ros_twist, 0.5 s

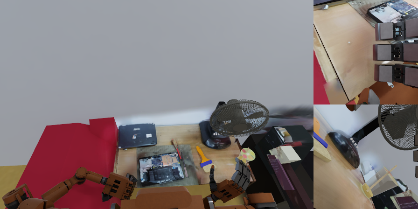R 322 -430 129, 93 0 -36, 2 100 5, 114, tips -129 -30 147, -226 -162 112, -204 -195 108, -177 -221 95. L 272 262 28, 52 24 -82, 43 -90 1, 25, tips -135 65 123, -121 94 122, -97 119 121, -73 144 110. Camera -61 17 1226, 67 -3 -74, -6 -100 -1

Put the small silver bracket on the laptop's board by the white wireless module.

right_twist: {linear: {x: 0.000, y: 0.000, z: 0.000}, angular: {x: 0.00, y: 0.00, z: 0.00}}
right_gripper: {position: 0.114}
right_thumb: {thumb_x: 0.000, thumb_y: 0.000, thumb_z: 0.000}
right_index: {index_x: 0.000, index_y: 0.000, index_z: 0.000}
right_middle: {middle_x: 0.000, middle_y: 0.000, middle_z: 0.000}
right_ring: {ring_x: 0.000, ring_y: 0.000, ring_z: 0.000}
left_twist: {linear: {x: -0.024, y: -0.051, z: -0.010}, angular: {x: -0.28, y: -0.07, z: -0.63}}
left_gripper: {position: 0.024}
left_thumb: {thumb_x: 0.000, thumb_y: 0.000, thumb_z: 0.000}
left_index: {index_x: 0.000, index_y: 0.000, index_z: 0.000}
left_middle: {middle_x: 0.000, middle_y: 0.000, middle_z: 0.000}
left_ring: {ring_x: 0.000, ring_y: 0.000, ring_z: 0.000}
